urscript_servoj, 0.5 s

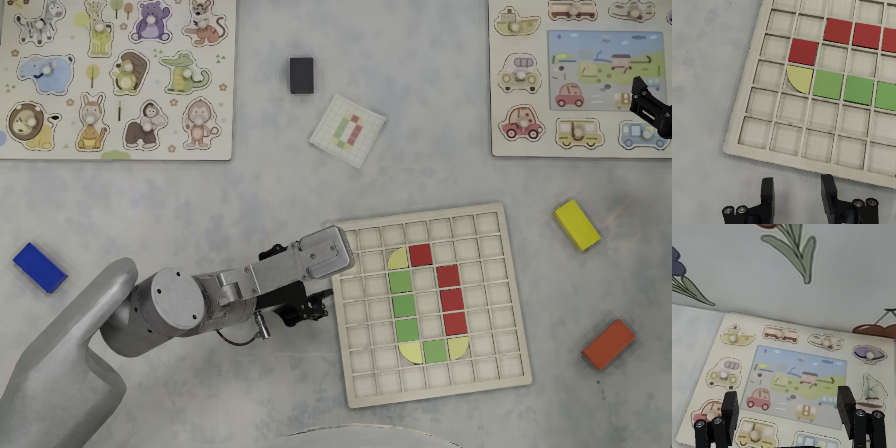R joints -5 12 25 -118 -14 53 54, 463 -322 202, 80 23 -55, 27 -96 -1, 71. L joints 11 37 30 -125 5 50 -39, 264 49 57, 25 -55 -80, -91 -41 0, 33. Camera 146 19 1019, 19 1 -98, 4 -100 0
servoj([-0.0800, 0.2148, 0.4429, -2.0584, -0.2434, 0.9314, 0.9372]) # right
rq_move(0) # right
servoj([0.1846, 0.6466, 0.5280, -2.1747, 0.0894, 0.8642, -0.6838]) # left
rq_move(134) # left

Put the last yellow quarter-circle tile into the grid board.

servoj([0.2299, 0.6945, 0.4028, -2.0945, 0.0355, 0.7995, -0.6902]) # left
rq_move(137) # left
